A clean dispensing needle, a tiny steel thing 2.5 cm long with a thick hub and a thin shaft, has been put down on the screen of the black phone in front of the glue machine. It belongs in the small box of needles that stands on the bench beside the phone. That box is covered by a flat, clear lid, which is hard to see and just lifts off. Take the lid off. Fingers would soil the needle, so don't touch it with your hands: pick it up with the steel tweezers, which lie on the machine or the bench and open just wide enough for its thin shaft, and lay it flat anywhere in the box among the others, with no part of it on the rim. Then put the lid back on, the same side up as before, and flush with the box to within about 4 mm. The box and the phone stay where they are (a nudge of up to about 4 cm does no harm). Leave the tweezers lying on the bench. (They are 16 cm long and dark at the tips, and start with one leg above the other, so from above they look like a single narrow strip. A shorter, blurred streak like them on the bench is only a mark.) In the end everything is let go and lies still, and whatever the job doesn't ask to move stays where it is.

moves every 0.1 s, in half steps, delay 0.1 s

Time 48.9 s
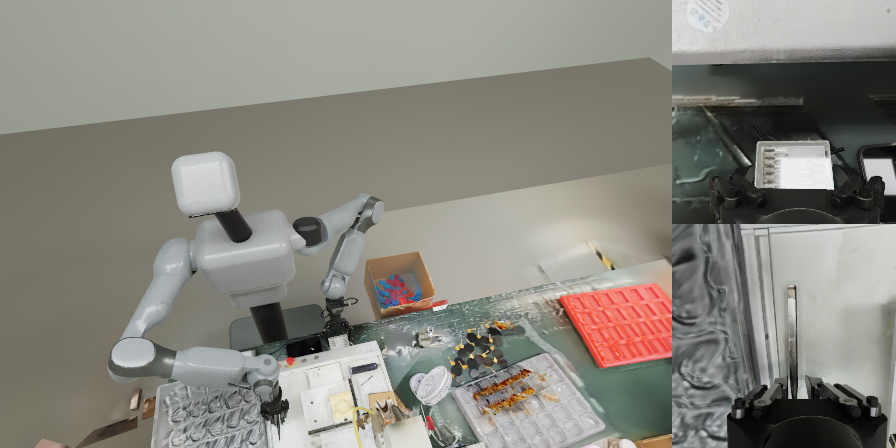C550 R449846320504596474599501517022e361735336 L502882404511586451402500478088e529770506

R499500502500500500484 L500502500
R499498502500500500484 L500506500
R500498500500500500490 L500506500
L500506500
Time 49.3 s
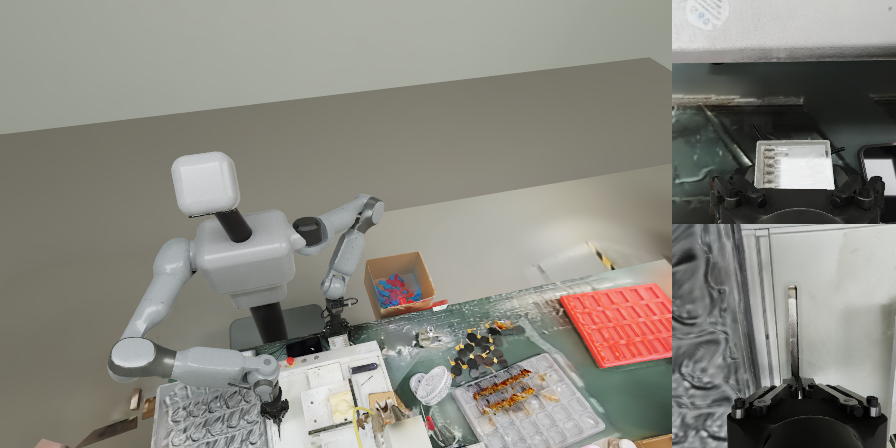C550 R449846320504596474599501517006e361735336 L502883404512586451403500478089e529771506

L501508503
L500510504
L500500500
L500500500500500500500
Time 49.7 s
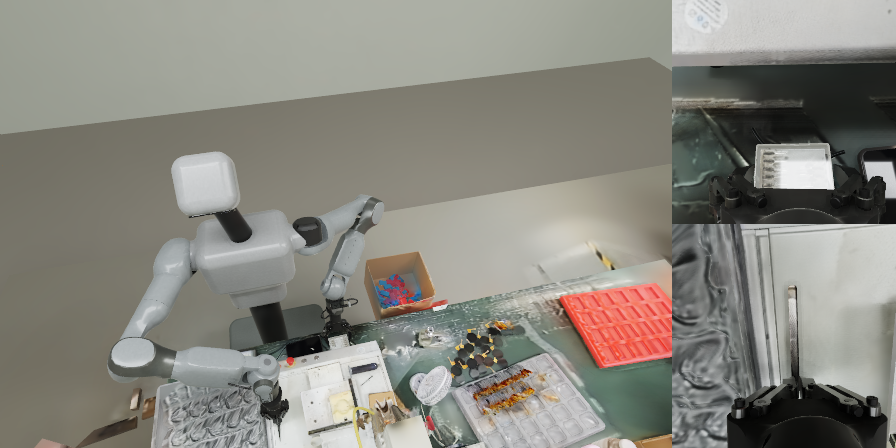C550 R449846320504596474599501517006e361735336 L502883403512586450403500478090e529771506

hold
hold
hold
hold
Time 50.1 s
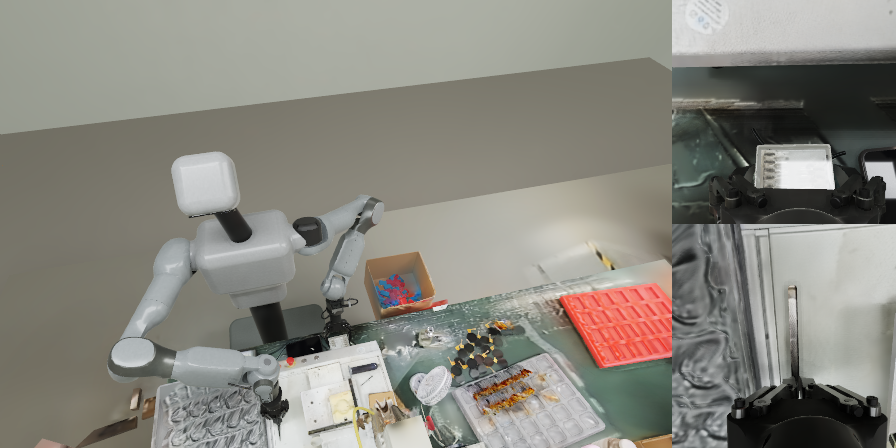C550 R449846320504596474599501517006e361735336 L502883403512586450403500478090e529771506

L498488506
L497476512504500502500
L498478504
L500488496
hold
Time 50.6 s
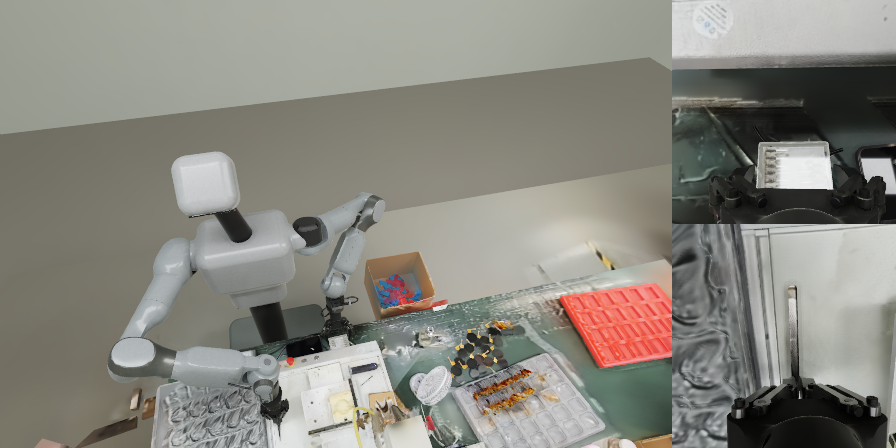C550 R449846320504596474599501517006e361734336 L502880404511587451403500478090e530768506

hold
R500474500
R500448500 L499496497
R504434495
R502438494
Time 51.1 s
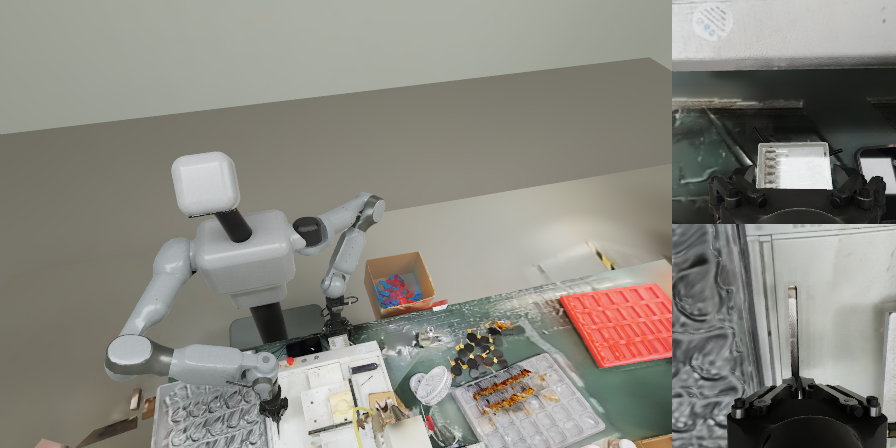C550 R448839320503597474599501517006e360732336 L502880404511587451403500478090e530768506

R502464496e498466506 L500500500500500500487
R502488496e503478503 L500500500500500500487
L500500500500500500491
hold
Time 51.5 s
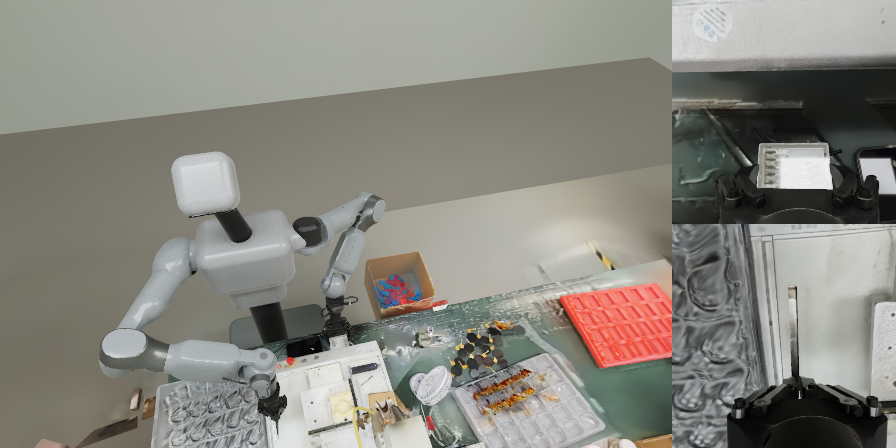C550 R448833320504596474599501517006e359727337 L502880404511587451403500478081e530768506

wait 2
L500500500500500500506
hold
L502488501
L504476502
L514472502
L524476504
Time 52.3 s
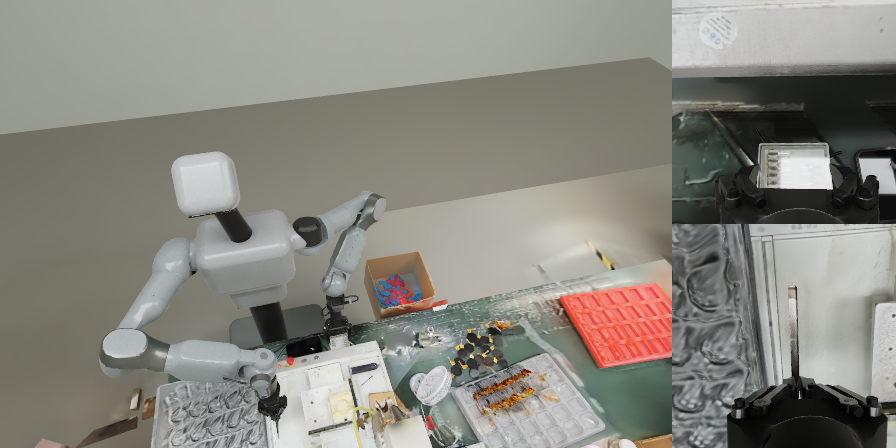C550 R449833320504596474599501517006e359726337 L502877404511587451403500478081e531766506

Re506486502 L518486503
Re506486502 L506494500
hold
hold
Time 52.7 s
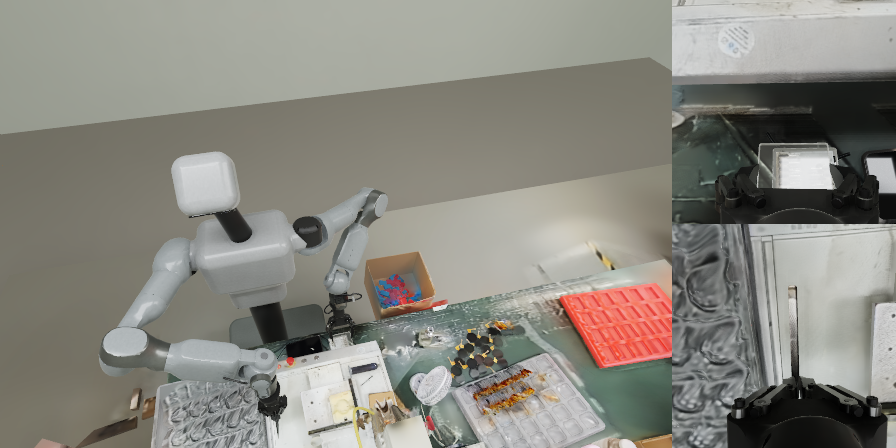C550 R449833320504596474599501517006e360725337 L505875405511587452402500478081e532761507

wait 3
R501490498503510497500 L527494503498498499500
R502482496507520494500 L557486508499498497500
R503468488509532489500 L596496518
R502460484511540485500 L617506525
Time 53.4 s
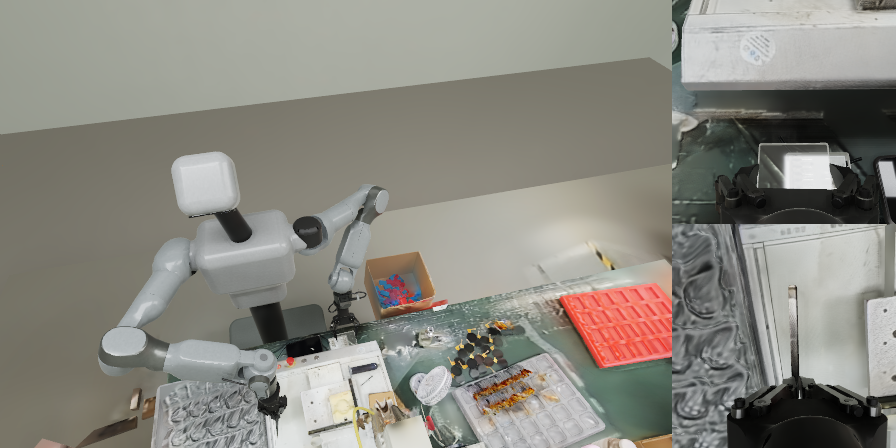C550 R449831320504597477600498507006e359725337 L512873406511586450403499477081e533757507

R501454481513548484500e473484508 L609524525
R501452481514552482500e473482508 L582532521503500499500
R503450477512552481500 L541540515
R501452481515552480500 L525542508
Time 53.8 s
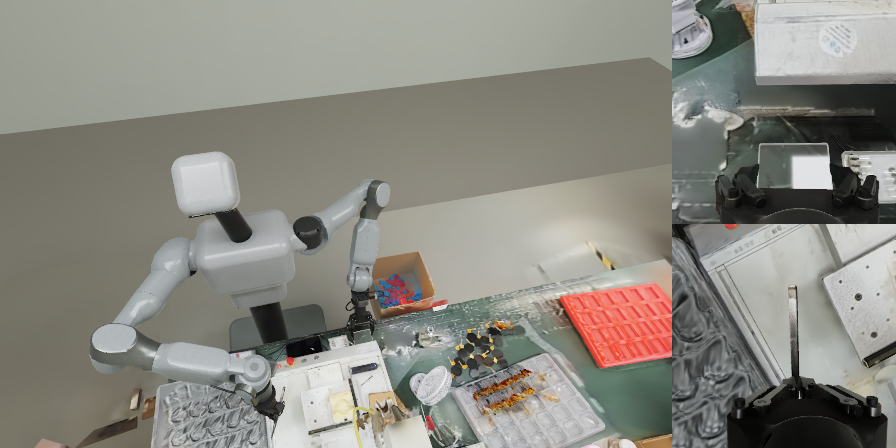C550 R449823318508598484595487472006e354723339 L528877409511586451402499478081e534751508

R501460483514546482500 L507528505
R500468485512540486500 L505510504e494510504
R500476489508528490500e484488507 L504502502e493506506
R502482490506520492500e491482507
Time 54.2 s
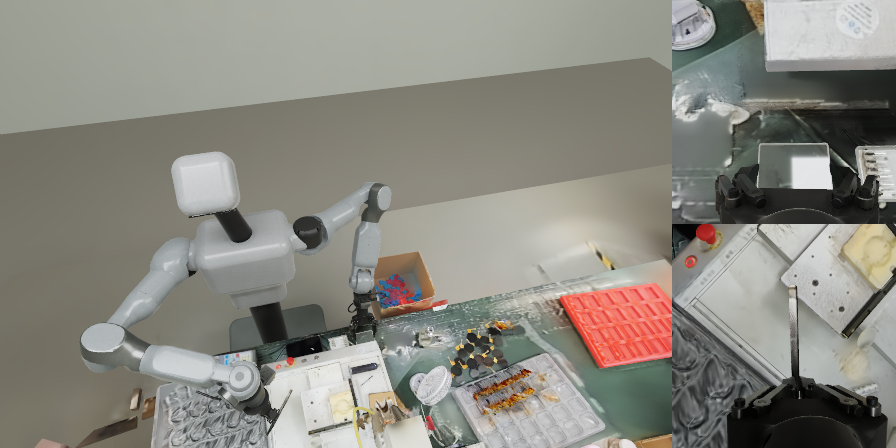C550 R450816316515598490580482443006e348724340 L530881409511587451402500478081e535753506

R498490490502512496500
R497496492
R498500495
R500500496
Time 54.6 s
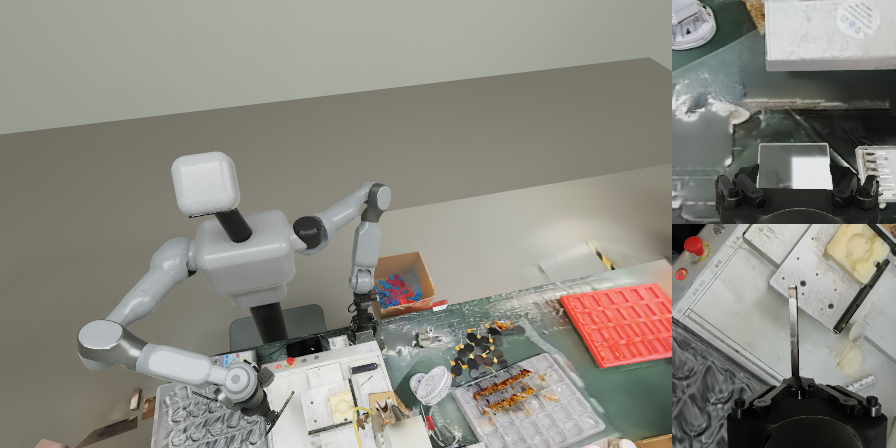C550 R450814315517598491576481438006e348722340 L530881409511586451402500478081e534753507

hold
hold
hold
L500504500
L500506500
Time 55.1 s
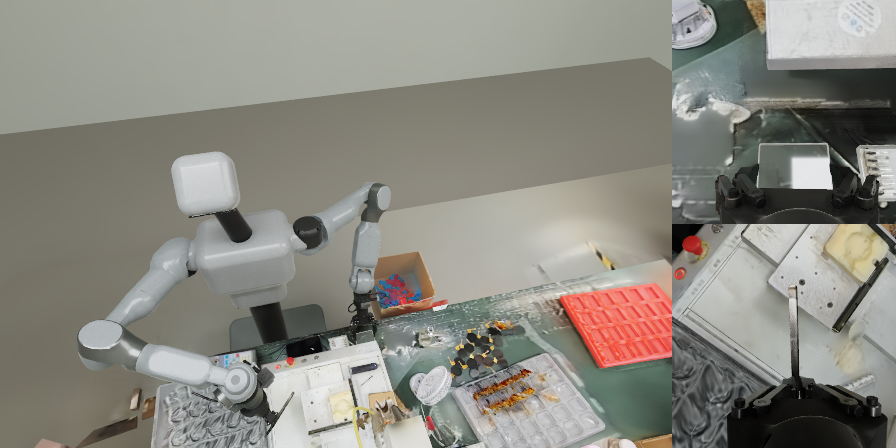C550 R450814315517598491576481437006e348722340 L530881410511587451402500478081e534753507

L500506500
L501506498
L500500500
L500500500
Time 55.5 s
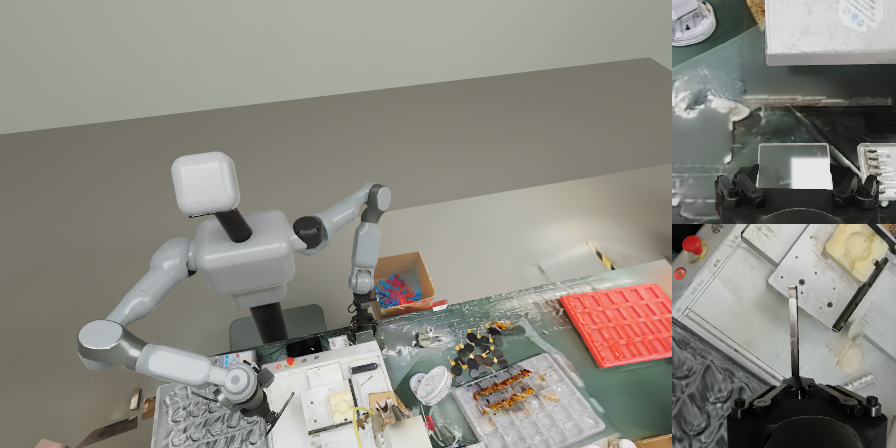C550 R450814315517598491576481437006e348722340 L530882410511587451403500478081e534754506

hold
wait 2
L500500500500500500514
L500500500498500499509
L500474500498500499507
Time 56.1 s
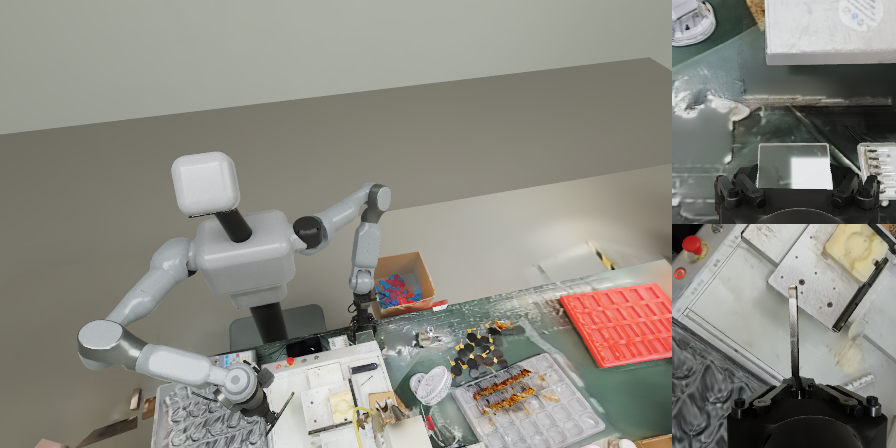C550 R450814315517598491576481437006e348722340 L530882410511586451402500478085e534753507

L499448502
L483428489498500506500
L470422483494500510500
L447410472489500521486
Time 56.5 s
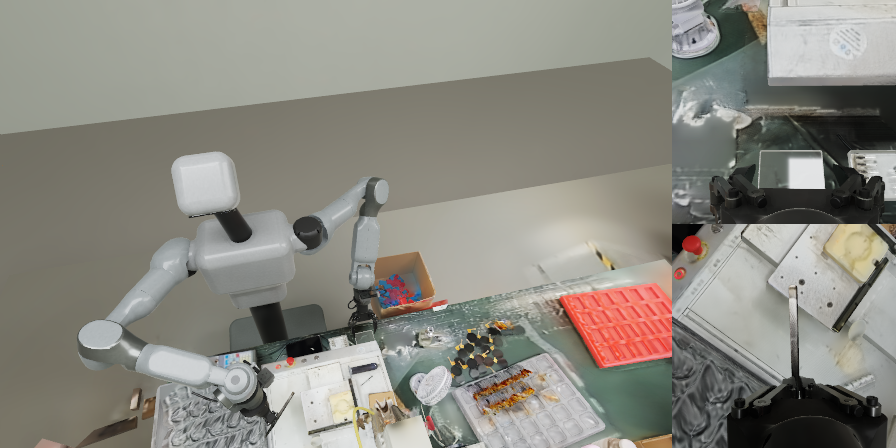C550 R450814315517598491576481437006e348722340 L528872410509586450403498478089e531748510

L428402464485498531486
L422398448484498534478
L421402444487500538485
L424404432487502538479
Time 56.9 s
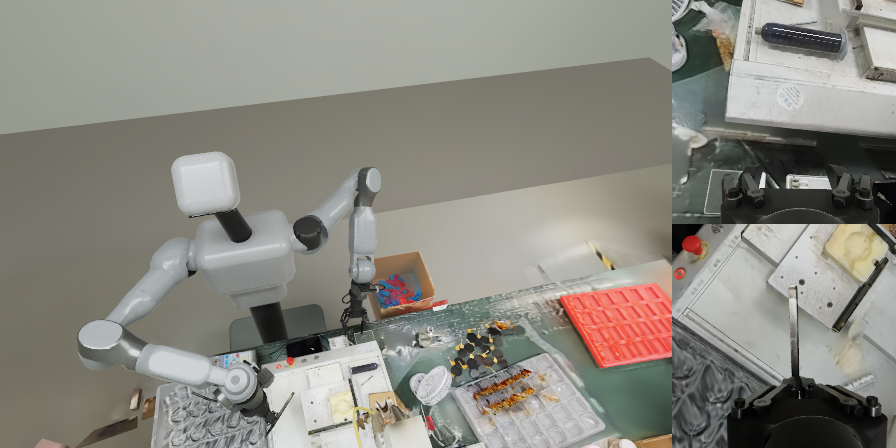C550 R450814315517598491576481437006e348722340 L514854402490582443406473477069e525743516

L427408425489502537486
L427414414489502537480
L429418406489504537486e573508439
L431426405491504537483e589500415
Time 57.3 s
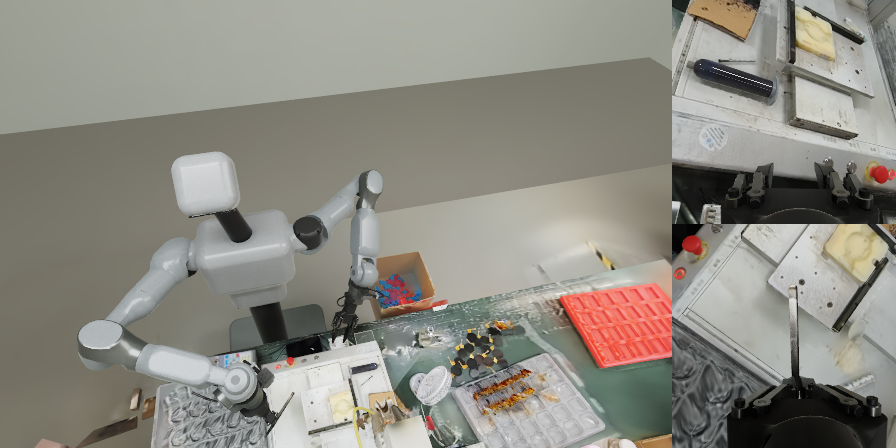C550 R450814315517598491576481437006e348722340 L498836386467571438419445480045e529747512

L435434406494504536490
L441440402496502535489
L441440398496502535493
L441442398494502534494
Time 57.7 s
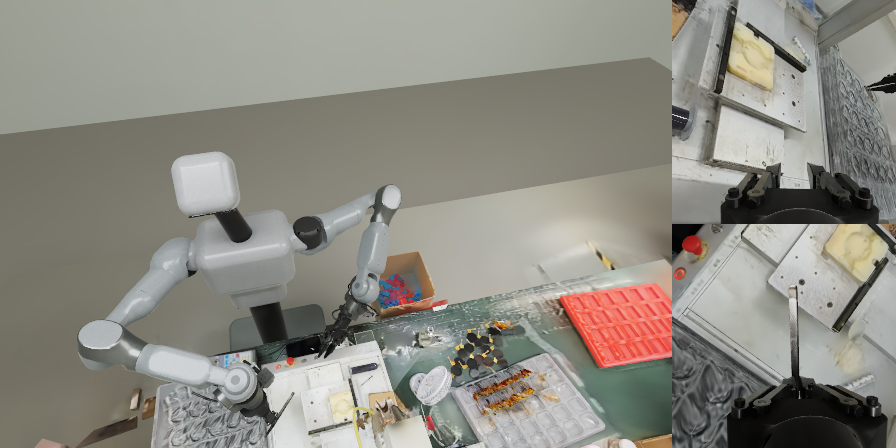C550 R450814315517598491576481437006e348722340 L483822366448556436437424484030e546748492

L441444398495500533500
L445450404496500531500
L447454409495502528500
L464468431496500520500
